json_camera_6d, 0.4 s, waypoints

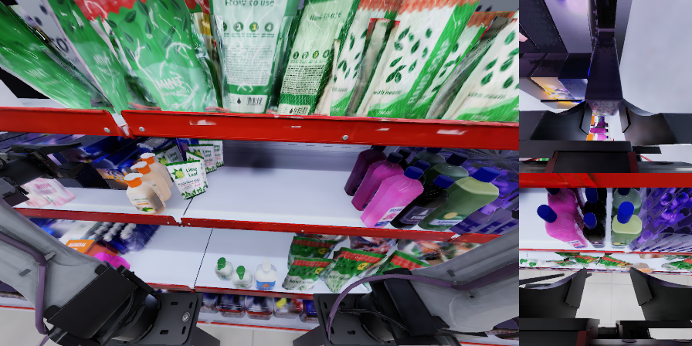R 513 71 254, -1 -6 100, 100 2 1, 87. L -560 -64 452, 15 -60 78, 2 -79 -61, 48. Camera 417, 1 -79 -61
{"right": {"position": [0.513, 0.071, 0.254], "rotation": [0.020, -0.998, -0.058, 1.000, 0.019, 0.010], "gripper": 0.087}, "left": {"position": [-0.560, -0.064, 0.452], "rotation": [-0.989, -0.106, 0.106, 0.019, -0.790, -0.612], "gripper": 0.048}}

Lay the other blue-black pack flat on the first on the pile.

{"right": {"position": [0.513, 0.071, 0.254], "rotation": [0.020, -0.998, -0.059, 1.000, 0.019, 0.010], "gripper": 0.087}, "left": {"position": [-0.556, -0.052, 0.461], "rotation": [-0.989, -0.089, 0.119, -0.001, -0.798, -0.603], "gripper": 0.087}}
